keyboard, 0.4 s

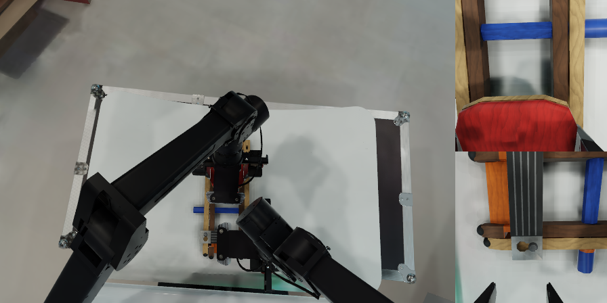R 66 687 -43, -17 98 1, 2 0 100, 36. L 0 710 104, -1 95 -30, -100 0 3, 78. Camera 759, 0 98 22, 100 0 0

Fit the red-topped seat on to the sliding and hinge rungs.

R> x1 L> d1 f1 w1 x41
